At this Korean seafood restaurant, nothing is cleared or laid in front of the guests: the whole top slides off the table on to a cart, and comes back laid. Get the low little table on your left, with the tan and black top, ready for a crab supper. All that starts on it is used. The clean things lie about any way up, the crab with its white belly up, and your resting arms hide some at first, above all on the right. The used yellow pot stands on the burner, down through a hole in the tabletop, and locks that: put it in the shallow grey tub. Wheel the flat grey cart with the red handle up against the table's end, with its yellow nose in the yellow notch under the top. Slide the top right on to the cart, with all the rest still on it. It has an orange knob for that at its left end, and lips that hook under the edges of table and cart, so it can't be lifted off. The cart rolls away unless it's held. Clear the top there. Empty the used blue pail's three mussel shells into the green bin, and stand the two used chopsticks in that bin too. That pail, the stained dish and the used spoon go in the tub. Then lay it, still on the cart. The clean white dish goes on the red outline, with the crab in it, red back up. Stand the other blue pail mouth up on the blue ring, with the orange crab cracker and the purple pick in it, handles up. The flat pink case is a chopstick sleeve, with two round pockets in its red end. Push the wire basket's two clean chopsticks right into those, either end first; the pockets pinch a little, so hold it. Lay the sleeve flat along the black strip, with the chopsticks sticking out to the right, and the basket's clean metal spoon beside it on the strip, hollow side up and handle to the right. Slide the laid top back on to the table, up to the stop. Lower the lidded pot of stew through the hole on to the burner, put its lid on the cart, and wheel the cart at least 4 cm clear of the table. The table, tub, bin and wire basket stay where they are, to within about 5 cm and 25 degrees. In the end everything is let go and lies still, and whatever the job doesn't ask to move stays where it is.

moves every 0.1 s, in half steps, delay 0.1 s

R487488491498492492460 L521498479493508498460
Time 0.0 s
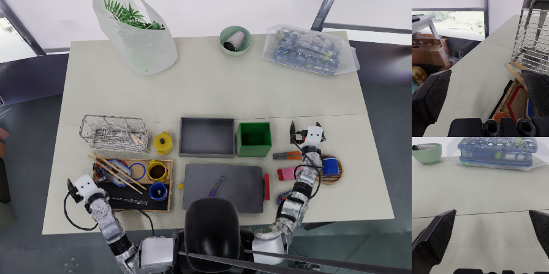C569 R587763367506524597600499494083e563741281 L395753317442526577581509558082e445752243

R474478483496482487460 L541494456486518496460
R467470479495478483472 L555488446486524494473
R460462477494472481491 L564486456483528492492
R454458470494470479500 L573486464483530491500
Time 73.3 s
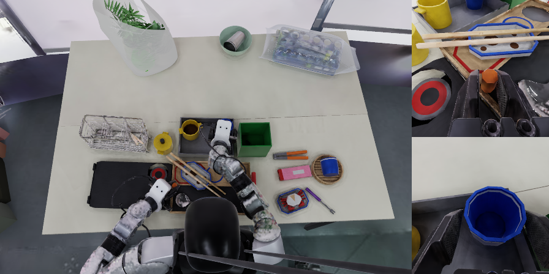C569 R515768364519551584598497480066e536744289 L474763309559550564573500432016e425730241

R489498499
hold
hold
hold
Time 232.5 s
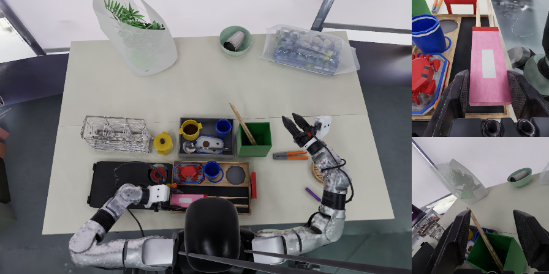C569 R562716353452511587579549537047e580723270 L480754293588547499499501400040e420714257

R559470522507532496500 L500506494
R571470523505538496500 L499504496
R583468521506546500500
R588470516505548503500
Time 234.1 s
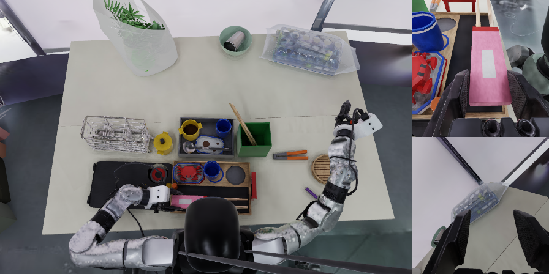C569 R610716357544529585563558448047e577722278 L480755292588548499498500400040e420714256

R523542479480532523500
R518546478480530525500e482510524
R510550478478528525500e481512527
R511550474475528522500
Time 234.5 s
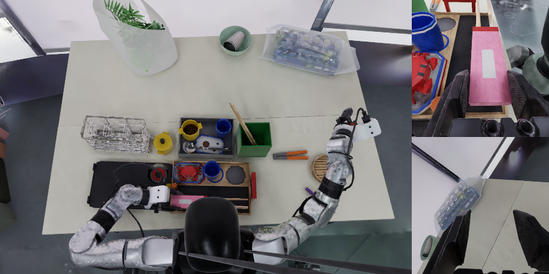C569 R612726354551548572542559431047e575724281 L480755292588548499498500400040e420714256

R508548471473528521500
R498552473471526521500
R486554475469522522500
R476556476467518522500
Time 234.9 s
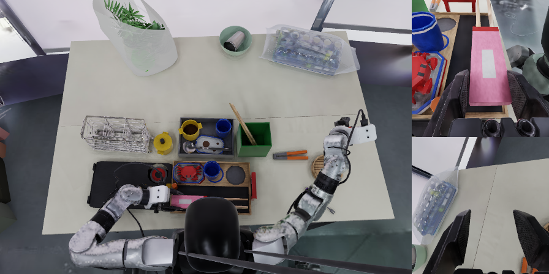C569 R611736349553567553522550416047e571725285 L480755292588548499498500400040e420714256

R460558477466512520500
R449556477466508520500
R462532486476504511500
R460526491478502511500
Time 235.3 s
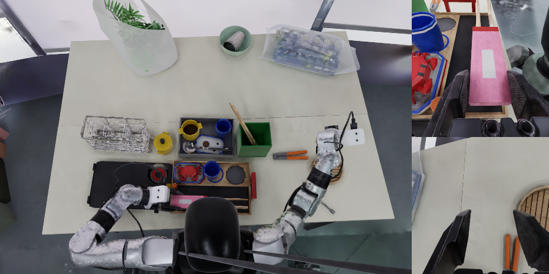C569 R604747345545582535511534406047e569726288 L480755292588548499498500400040e420714256

R450536488474500512500
R453532491478498511500
R458534492478498511500
R474522497486500508500
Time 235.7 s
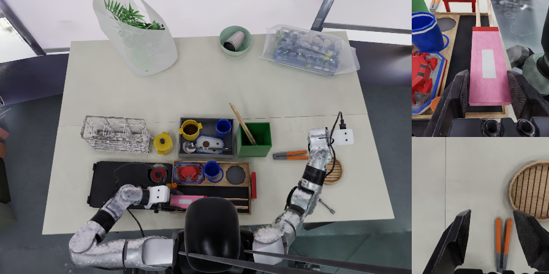C569 R597753343539589523509521403047e568726288 L480755292588548499498500400040e420714256

R483514499491500505500
R494500502
R501494502
R502492501
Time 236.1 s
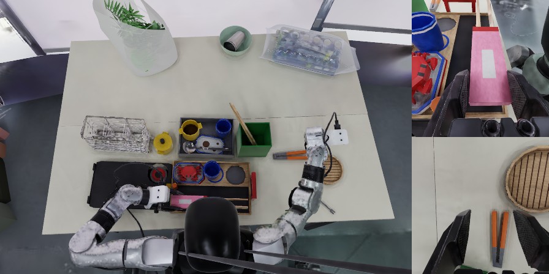C569 R594756342536591519509517402047e569725288 L480755292588548499498500400040e420714256

R502492501
R501492504
R501494502
hold
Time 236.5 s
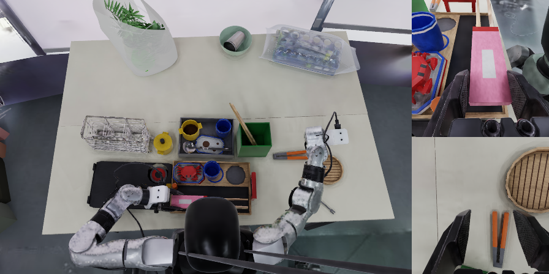C569 R594755343537591520509518402047e569724288 L480755292588548499498500400040e420714256

hold
hold
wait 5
R490528495491500505500 L500512500
R481556491483500511500 L502526499498500501490
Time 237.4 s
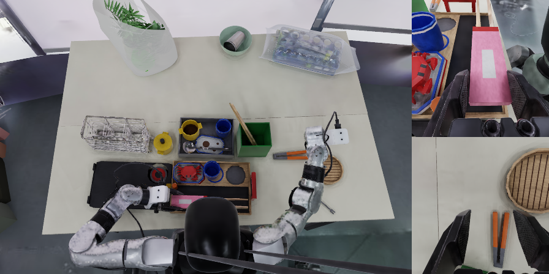C569 R594755342537591519509517402047e568725289 L480755292588547499499500400040e420716256

R476566490479500513500 L500530500
R475562493483500511500 L498532501
R479554492486500508500 L498532499
R481548493487500506500e474512516 L498528499
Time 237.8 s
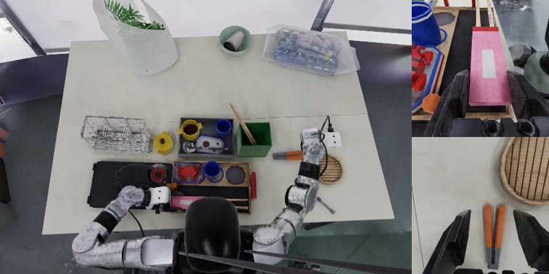C569 R590767340529595508507506400047e565726291 L480761292588547499499499400040e421720256

R484538496489498505500e474508518 L498524499499502502490
R493520498494498502500 L500512500
R499514498496500499500 L500506500
R492516502
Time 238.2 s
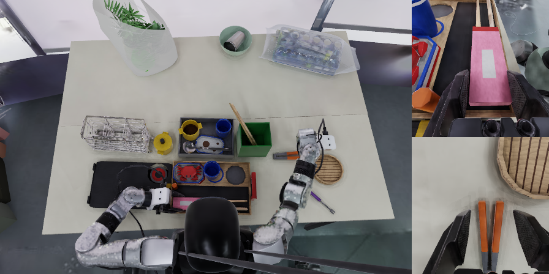C569 R588772339527596504506502400047e563727293 L480763292588548498498499400040e421722257

R488520502
R490516503498498501500
R492516500
R492516500
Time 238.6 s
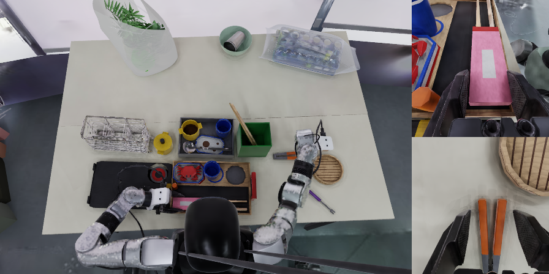C569 R587775339525597502506500400047e562728293 L480764292588548498498499400040e421722257

R490514503
R494512500 L500500500500500500514
R496506501e490502507 L500500500500500500509
R497500505e490498507 L500500500500500500507
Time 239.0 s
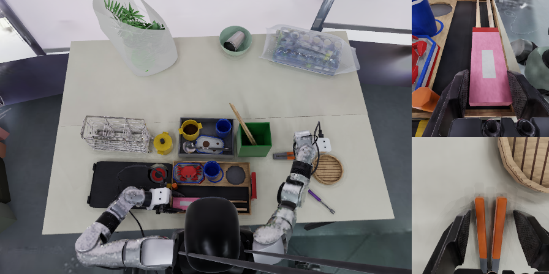C569 R586777339525597502506500400047e561729293 L480764292588548498498499400049e421723257

R497500503
R495500504
R495500504
R497500503498498499460
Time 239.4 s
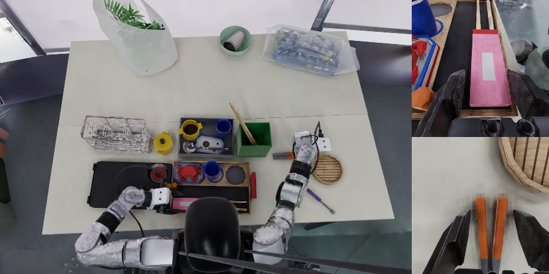C569 R586777339525597502506501400047e560729293 L480764292588548498498499400049e421723257

R497500503498498499460
R498502501498498501468
R500502500500500500469
R500500500500500500470
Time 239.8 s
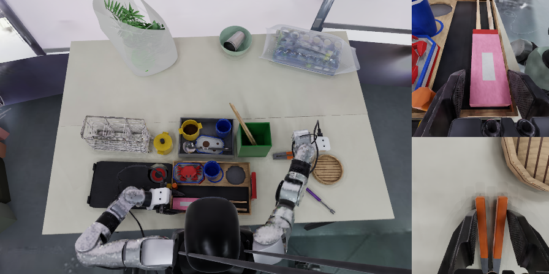C569 R585777340526597502507500400032e560728294 L480764292588548498498499400049e421723257

R499500498500500500469
R499500498
hold
hold
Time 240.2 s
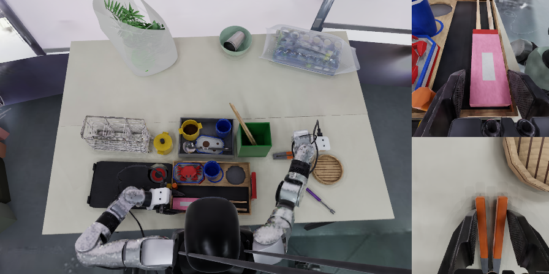C569 R585777340526597502508500400032e560729294 L480764292588548498498499400049e421722256

hold
R504474499502502499490 L481488499
R508446500503502495490 L462478499
R519434507516502485490 L441460505
R533436511528502475490 L431450508
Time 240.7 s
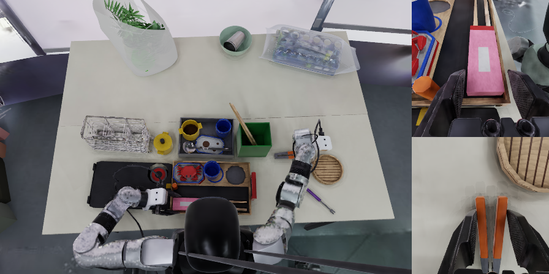C569 R588770339530595503506502400032e562730291 L474761291587549496497497400049e421719256

R531444512533502469490 L439456535507484494492
R520446519535500471490 L455464559512468490492
R528444517536502468490 L463470572513456488500
R539440513535502464490 L461474572512454490500
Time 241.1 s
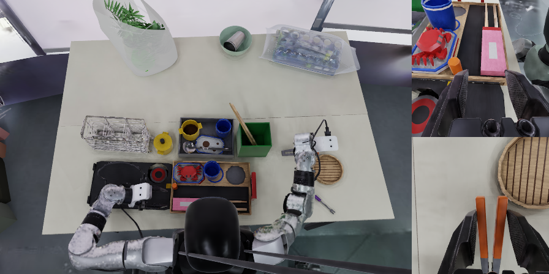C569 R593763340546587519507518402032e567733285 L465756298588546510511500401041e420714255

R539438511535502464490 L455472574512454492500
R537436512535500464490e504520478 L453472572512454492500
R529436512535498464490e501520477 L445472568512454490500
R528434510535496464490 L443468567512454490500
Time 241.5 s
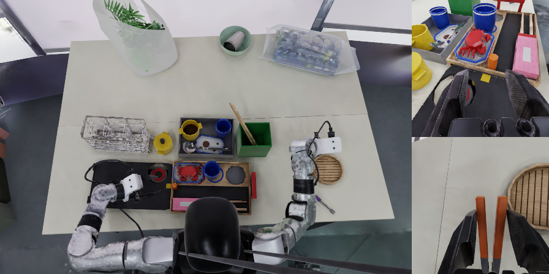C569 R598755342562571535514534407032e568736280 L458752309584540535537505407041e420713254

R519434509535494463490 L436468565512452492500
R515432508533490463490 L432468560512452492500
R505432509533486463490 L427464555514454492500e500504487
R499436511529484464490 L424462552514454492500e500506487
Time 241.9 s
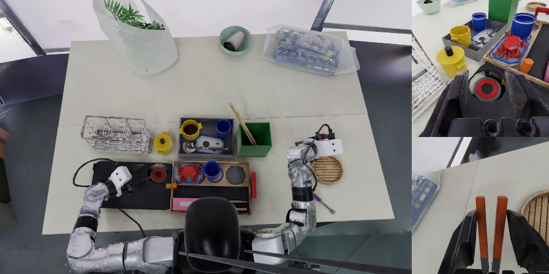C569 R599746344571549551528546416032e569739275 L448748319573534559561507421041e420713252

R493436511529482464490 L418462547512452490500
R490436509527482463490 L416462542512454490500
R495454506519488473490 L442472528508468493500
R495452506520488475490 L438474525509468495500
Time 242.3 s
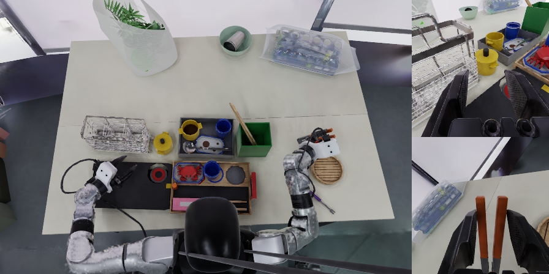C569 R597738346571528564546550427032e570740271 L436744325558527577578507438041e420714251

R493450504521484471490 L430472523508464493500
R496458501516490476490 L441474520509470495500
R492456500518488476490 L436474515508468493500
R486452502519482473490 L425472514510464491500
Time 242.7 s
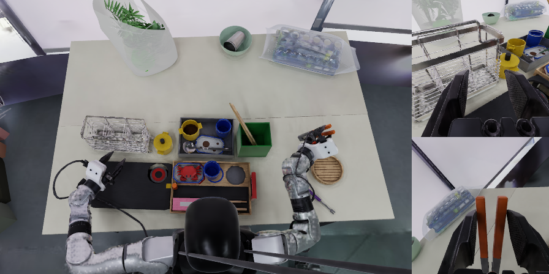C569 R594733347568514572559549435032e571740268 L427741328545523586588506453041e420713250

R490460501517486478490 L436476511508470493500
R484460501517484478490 L433474507508470493500
R477460499518480476490 L424474504508464493500
R482466497515484479490 L432476503508470493500
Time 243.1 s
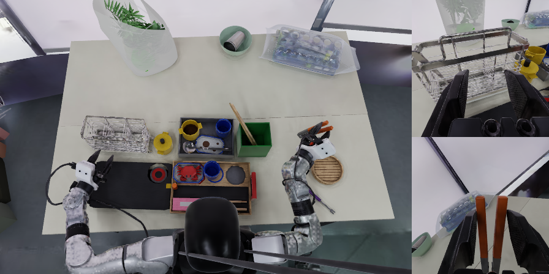C569 R590728348559500581572545448032e572740266 L415738329529518594595503470041e420713249

R478464496515482479490 L432474502508468493500
R469464495514476477490 L421472501508464493500
R475468495511482480490 L433474499507470494500e502510491
R467468493513478480490 L459480502505482496500e500510494
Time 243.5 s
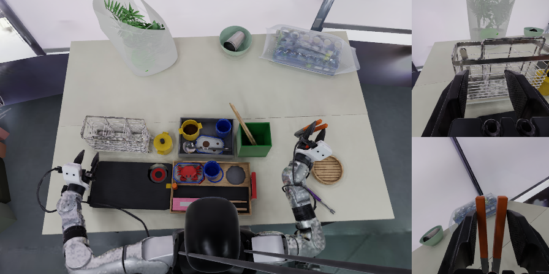C569 R585725348547489588583539461032e574739262 L405735329512513598599499488041e420714248

R456470492512472478490 L482490501502492501500
R445470489512464476490 L490490503
R438468489512462476490 L492490500
R436470490512462476490 L492492500
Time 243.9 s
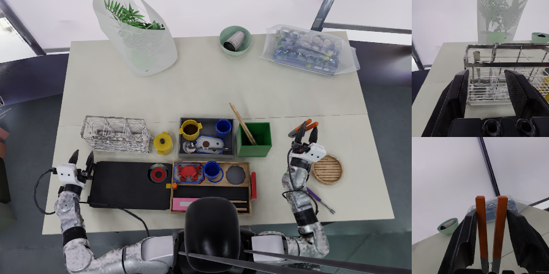C569 R575722347526481595593530481032e575738259 L403735329510512599600498491041e420715247

R438472489512464476490 L492492500
R438472487512464476490 L494494500
R438474487510464476490 L496496501
R437476485510462476490 L498496501
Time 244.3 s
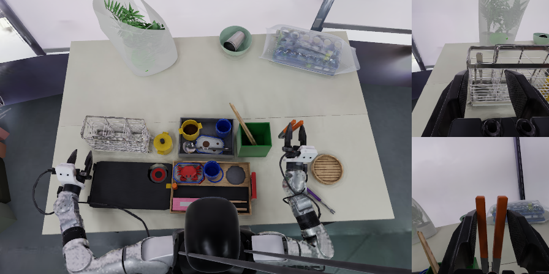C569 R562719345499475597598517505032e577735257 L402734329509512599600499491041e420715247

R437478485508462477490
R436482481506460479490
R434486480505460482490
R433492478502460487490
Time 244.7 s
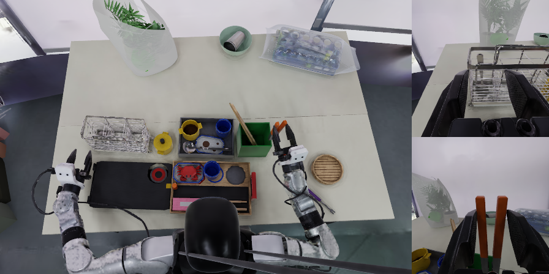C569 R549716343471474592595504531032e579732257 L402734329508512599600500492041e420715247

R431494477500460487490
R429496471499458490490
R428500469496458493490
R456500480497474497490
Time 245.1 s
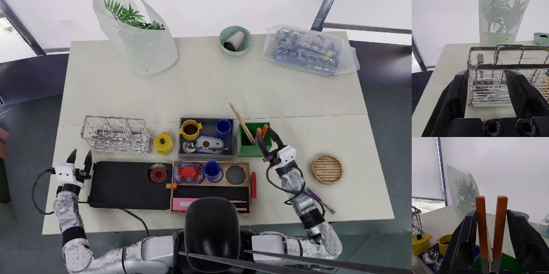C569 R535717338446478581583498555032e580729259 L402734329508512599600500491041e420715247

R456500480497474497490
R445502475496468495490
R459500481496476495490
R456504480494474495490
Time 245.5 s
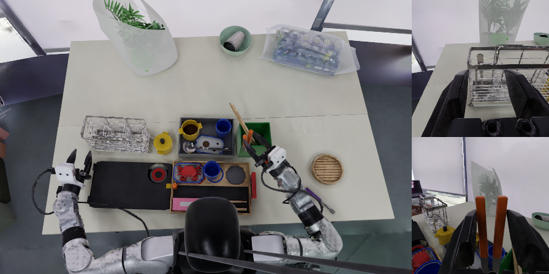C569 R526718334431481570572497569032e580728261 L402734329508512599600500491041e420715247

R447504476494468495490
R459500481497474497490
R456506480494474495490
R447506476493468496490
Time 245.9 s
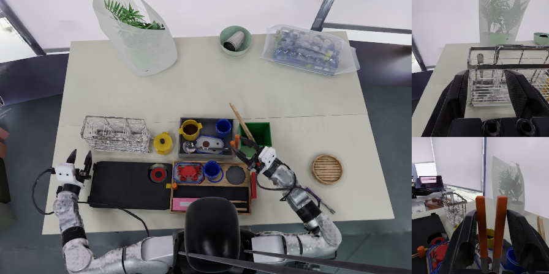C569 R517719330420486558559497581032e579728265 L402734329508512599600500491041e420715247

R459502483495476497490
R464506484493478498490
R462506484493478498490
R459502483495476497490
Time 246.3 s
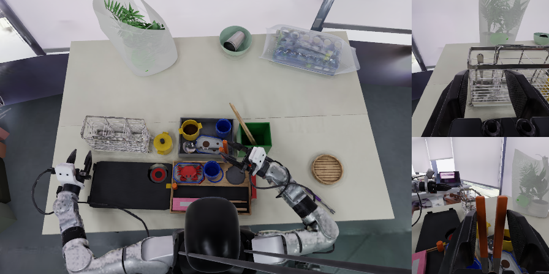C569 R507719326410489543543498590032e578728269 L402734329508512599600500491041e420715247

R479504492496486499490
R484502494496490499490
R484498496496490501490
R482496495498488501490
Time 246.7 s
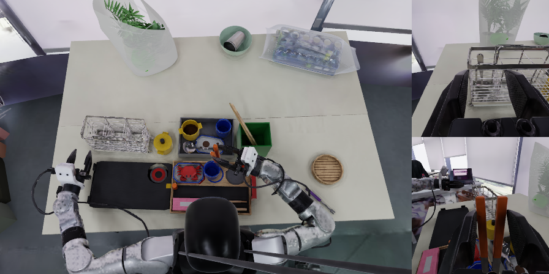C569 R502721323406492534534500594032e577729273 L402734329508512599600500491041e420715247

R487498498498492501490
R489498499498494501490
R489496499498494501490
R490494501500494500490
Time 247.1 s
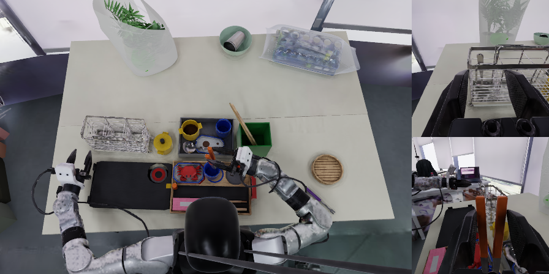C569 R499721321404494528528501596032e575729275 L402734329508512599600500491041e420715247

R490494501500494500490
R494494502
R501494504
R504492505
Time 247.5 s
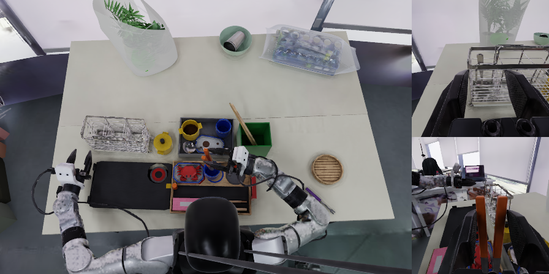C569 R497722321403495524524501597032e574730277 L402734329508512599600500491041e420715247

R506492507
R506492507
R506490507
R504490507
R504492505
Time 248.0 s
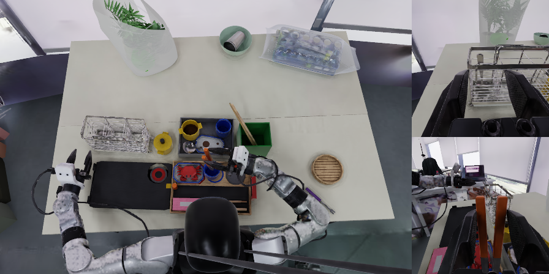C569 R497721321403495525525501597032e574730277 L402734329508512599600500491041e420715247

R502496501
hold
hold
hold
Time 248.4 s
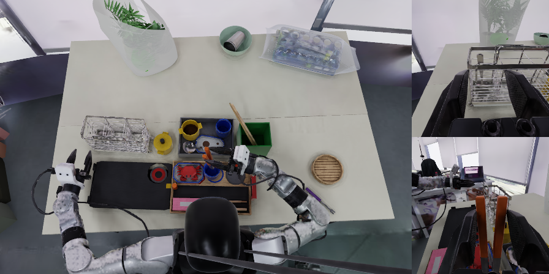C569 R497721321403494525525501597032e574730277 L402734329508512599600500491041e420715248

hold
R501524498497490503490 L498502530500504494481
R502544499495482506490 L493504554501506489481
R503550503496484501490 L489518547495502489490
R502554501499492498490 L489542533486500494500
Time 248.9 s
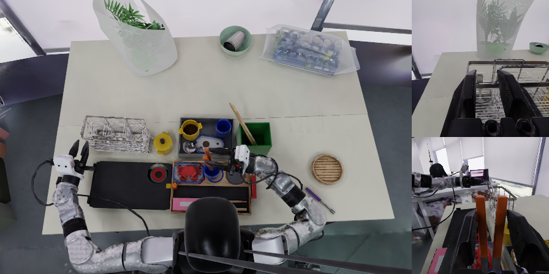C569 R498725321402490518517504598032e573733277 L402731338512506599599495489022e421718254

R501550498 L497534532489500499500
R501548498 L500524535
R499532498 L499522519494500500500
R499528498 L500518506
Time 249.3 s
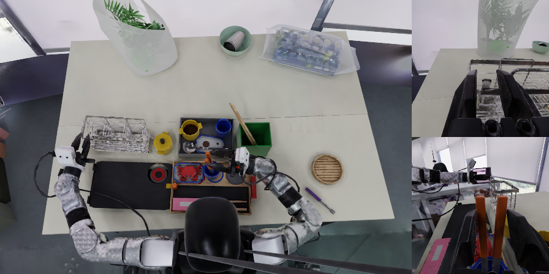C569 R498732321402490517517504598032e571736276 L401734343512509599599494489022e422721260

R499526496 L502512501
R499526496 L505506503
R496524495 L505502503
R496524495 L505502503
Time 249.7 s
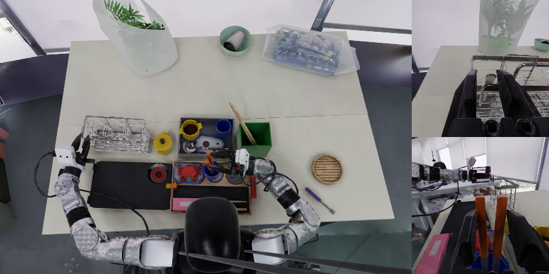C569 R499735322402490517517504598032e570738276 L401735343511511599599494489022e422722261

R496524495 L504502501
R499524496
R497518497
R496512495 L502500501500500500479
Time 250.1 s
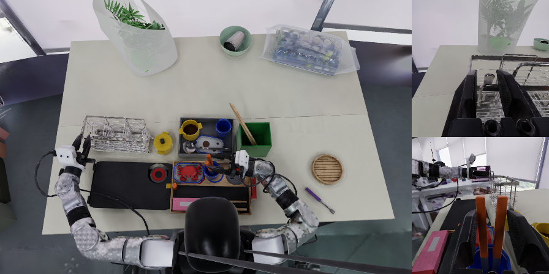C569 R499738322402490518517504598032e569739275 L401735343512511599599494489022e422722261

R496508493 L500500500501500502479
R496508495 L500500500500500500491
R496506495 L500500500500500500491
R496506495 L500500500500500500491
R496504495499498498514
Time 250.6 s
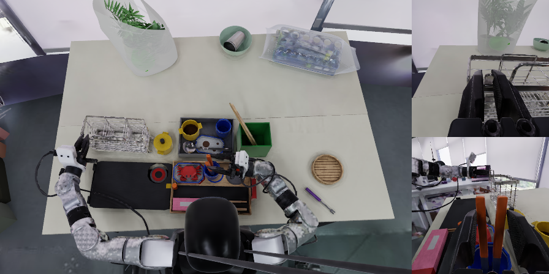C569 R499738321402491517517504599032e569739275 L401735343512511599599494489010e422722261

R497504497499498498511
R498502499499498498509
hold
hold
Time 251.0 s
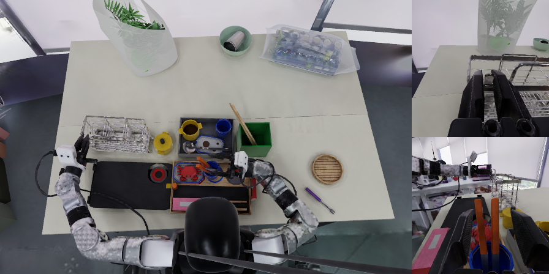C569 R498739321402491516516504599042e569739275 L401735343512511599599494489010e422722261

hold
hold
hold
hold
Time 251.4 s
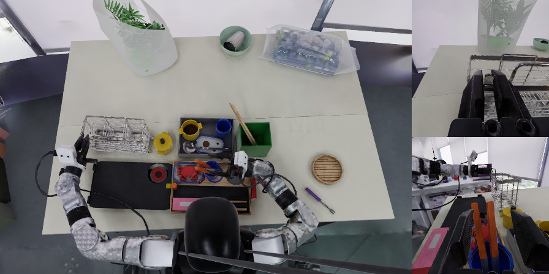C569 R498739321402492516516504599042e570739274 L401735343512511599599494489010e422721261

hold
R521500494 L505472509496498501491
R543502489 L510446518494494502491
R564500485 L510432497508492498491
R575492484502500506500 L504432472525490493491
R559492489502502506500 L502440472527494492492
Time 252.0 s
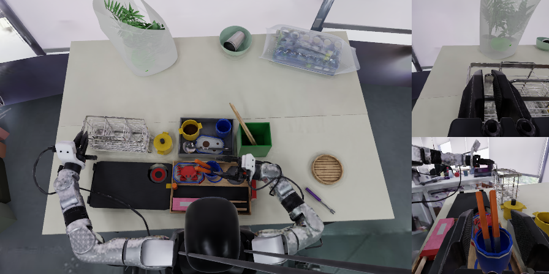C569 R508741318401494515515504599042e573736272 L402731341507513599600495494010e421717257

R524464512487502506500 L504426470539494492492
R497440532470500505500 L500430456546490495492
R491452526474500504500 L498446465536492495492
R489454526468500503500 L501438462539490497492e505526461
